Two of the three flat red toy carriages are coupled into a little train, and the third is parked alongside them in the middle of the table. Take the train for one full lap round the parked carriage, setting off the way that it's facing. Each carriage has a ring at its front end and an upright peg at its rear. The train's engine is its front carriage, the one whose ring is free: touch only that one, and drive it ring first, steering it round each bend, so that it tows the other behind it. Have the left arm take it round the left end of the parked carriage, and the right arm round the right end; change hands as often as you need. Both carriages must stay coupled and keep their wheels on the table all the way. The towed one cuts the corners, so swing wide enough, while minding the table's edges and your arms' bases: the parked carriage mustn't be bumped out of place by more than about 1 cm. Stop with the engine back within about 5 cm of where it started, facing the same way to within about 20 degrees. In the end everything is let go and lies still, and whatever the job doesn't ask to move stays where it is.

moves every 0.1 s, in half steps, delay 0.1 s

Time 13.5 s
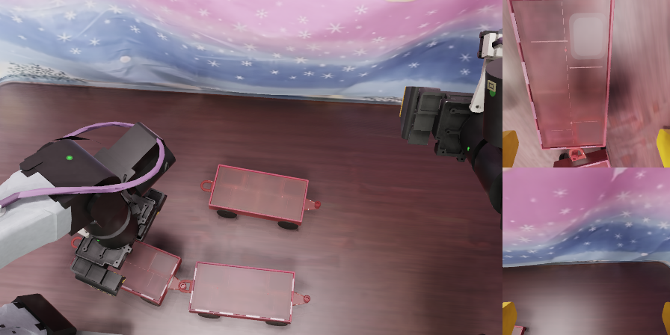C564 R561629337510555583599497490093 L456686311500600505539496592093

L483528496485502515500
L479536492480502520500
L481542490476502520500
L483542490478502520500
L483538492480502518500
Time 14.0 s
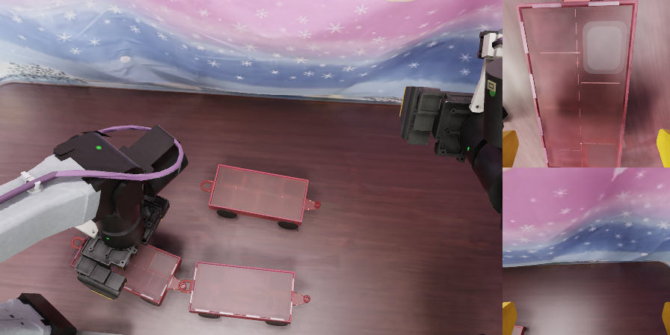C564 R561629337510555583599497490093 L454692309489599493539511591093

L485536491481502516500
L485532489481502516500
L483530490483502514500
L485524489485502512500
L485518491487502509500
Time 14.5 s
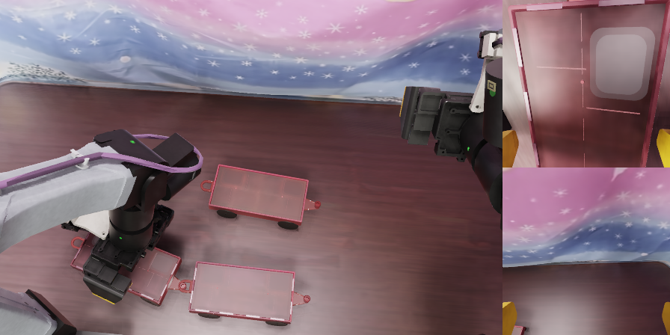C564 R561629337510555583599497490093 L453699308479596482538525589093

L485512491491502507500
L487506491492502505500
L487502491494502505495
L487500491492502505495
L487500489492502505494
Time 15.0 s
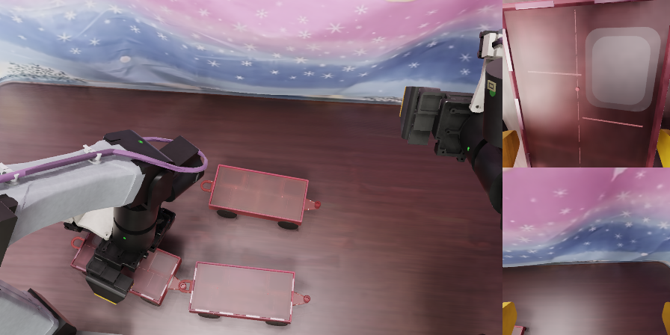C564 R561629337510555583599497490093 L453701308477595480537528589090

L487500489492502505494
L487500489494500505494
L487500489494500505494
L489500489494500505494
L489500489494500503494
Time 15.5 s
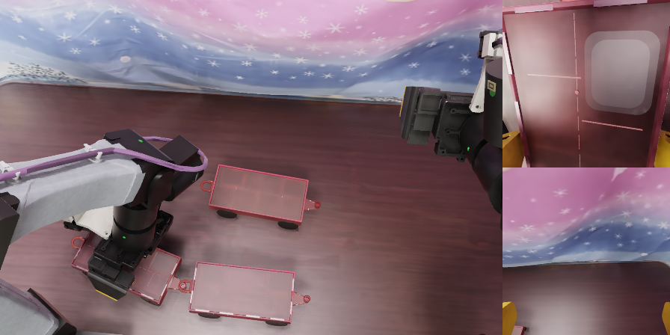C564 R561629337510555583599497490093 L452701308476595480538528588080

L491500489494500503494
L493500491496500502494
L495500490496500502494
L495500492498500502494
L497500494498500502494
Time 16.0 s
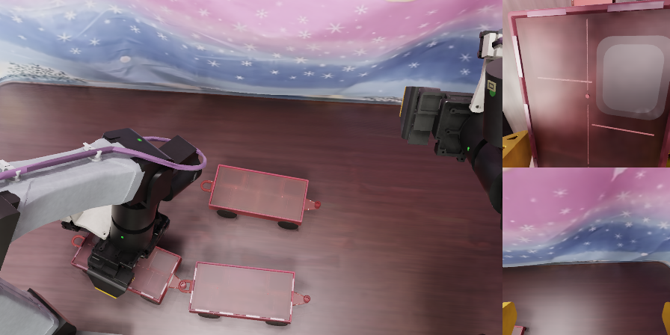C564 R561629337510555583599497490093 L452701308475594478537530588071

L497500494498500500495
L498500496498500500495
L498502496500500500507
hold
hold
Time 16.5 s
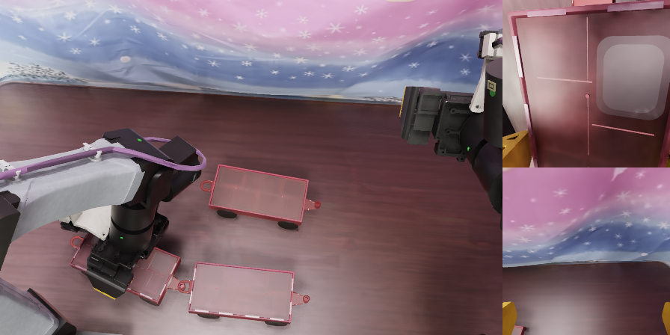C564 R561629337510555583599497490093 L451701307475594478537531588070

R500502500498498498500 L493500507502506498500
R500504498498498496500 L485498515504514498500
R500510498495494492500 L469498527504524498500
R502514498493492489500 L454498541504532498500
R504522496488492485500 L439500554502542500500
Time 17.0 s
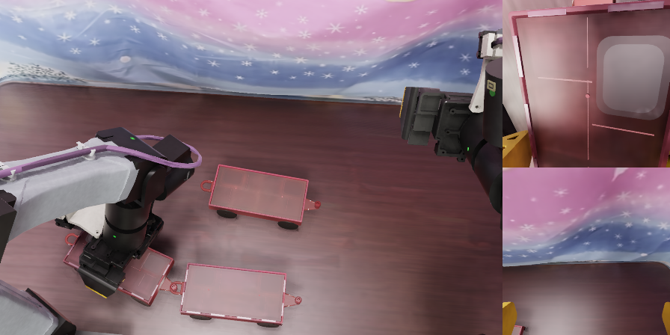C564 R561629337510555583599496491093 L447701308473594478542532585070

R504530496486490481500 L430502567502548500500
R508536495482488480500 L430502583504558500500
R507540493480488478500 L433504597506566499500
R509542493478488478500 L446504610508576497500
R507544491478486478500 L456504623510580497500
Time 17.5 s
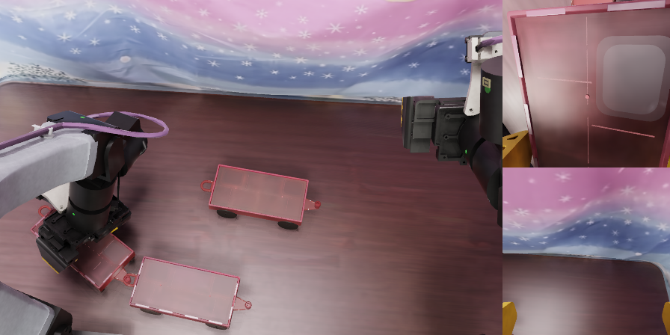C564 R562632337511559580599485497093 L432700316467592480561537570070

R509544491478486480500 L471502635512584497500
R509544491478486480500 L478498643516584498500
R507544491478486480500 L491498650518584498500
R507546491478486480500 L497496653520584496500
R507546489476486480500 L509496654520584496500
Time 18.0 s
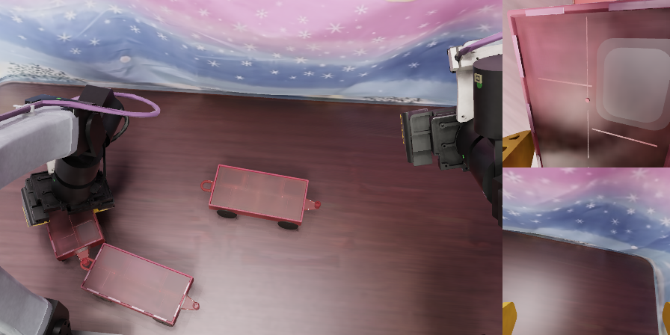C564 R563637337513565575596474506093 L424701331461592493586539534069

R509544489476486482500 L517494653522582494500
R509542489476484482500 L529494650520582494500
R509542489476484482500 L537492649519582492500
R509544489476484482500 L548492644519584492500
R507546487476484482500 L556490637519584490500
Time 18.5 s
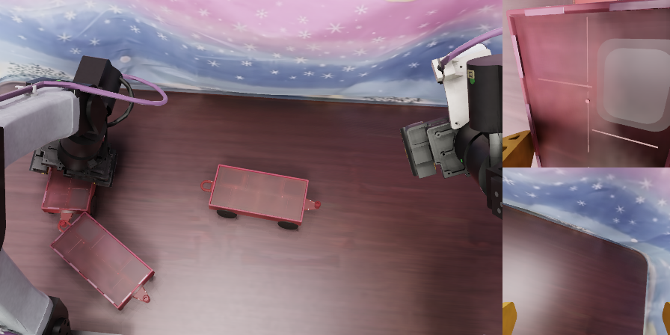C564 R565642337515571569592465516093 L425701350463592512592539490069

R507546487476484484500 L567490630519586490500
R509544487476484484500 L579488625517586488500
R509544487474484484500 L588488616517588486500
R509544487474484484500 L599488607517590486500
R507544485474484484500 L610488596515590486500
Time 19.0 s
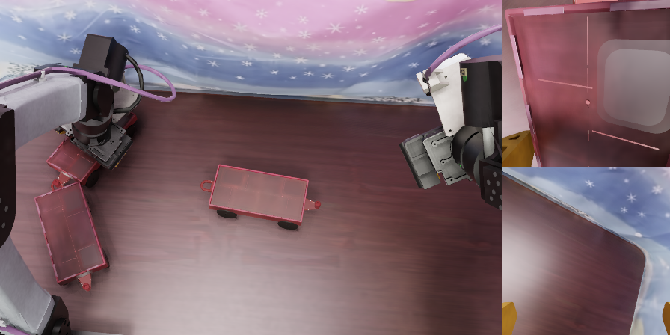C564 R566648336517576563586458528093 L432701364473592527577538448068

R509544485475484486500 L615488589515590486500
R509546485475484486500 L620488581513590485500
R511546485473484487500 L621488570513588485500
R508546483473482487500 L626488558513588485500
R508544483473482487500 L629488550513586485500
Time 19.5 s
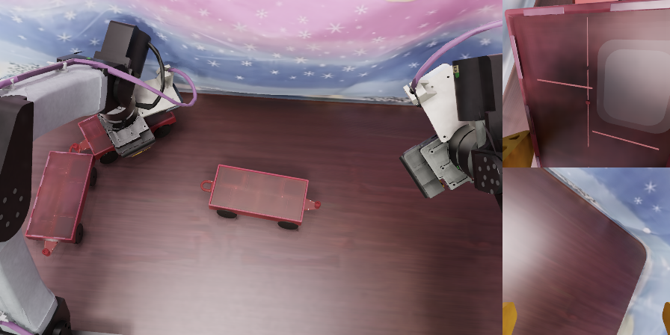C564 R567653336519581556580454540093 L447701373490593535543535417069

R508544483475482488500 L632488537511584485500
R508546481473482489500 L634488531511582485500
R508546481473482489500 L635490521509576485500
R506546481473482489500 L634490513509570485500
R508546481473482489500 L633490507507552485500
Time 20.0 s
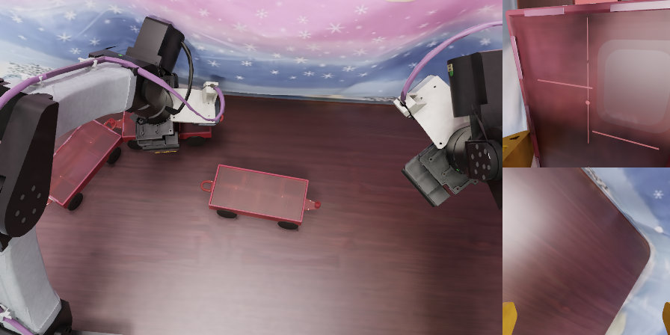C564 R568659336520585549572453552093 L465701374508594534502534406069

R508546481471482491500 L631490501507536485500
R510544481471480491500 L631490505506506483500
R508544479471480491500 L629490505504484483500
R508544477473480491500 L628490512503466486500
R506546475471480493500 L622492518503456488500
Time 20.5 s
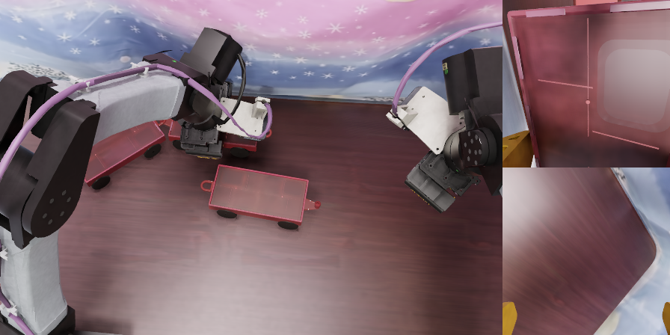C564 R570664337521588541562455564093 L487701371515593532488534407069

R508546477471482493500 L621492520503466490500
R508542479473484495500 L621492520503478490500
R508540477473484495500 L614492515503496490500
R506538475476486496500 L611494507503508492500
R504536478478488496500 L597496501501514494500
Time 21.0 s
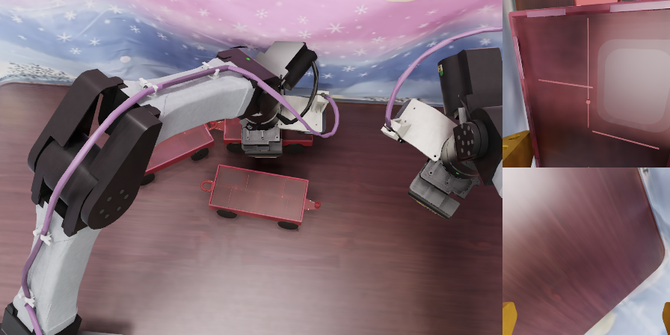C564 R571669336522591535554459574093 L508701371513593533497534406069

R504534476478490498500 L586498498499514494500
R504528478480494500500 L564500498499512494500
R504524478484496502500 L548500497499508494500
R502520478486498501500 L536500500499506494500
R502518478486498501500 L535500505499504494500
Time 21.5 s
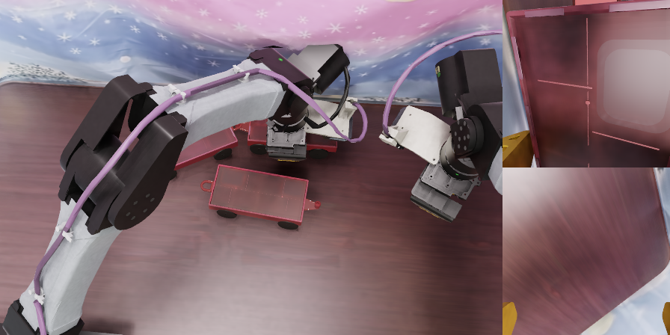C564 R571672336523592531549462578093 L517701369513594531491532406069

R502518478486500501500 L535502507501504492500
R500518478488500501500 L535502507503504492500
R500516480488500501500 L533502507503504490500
R500512484490500501500 L533502507503504490500
R501506490 L531502509503504490500
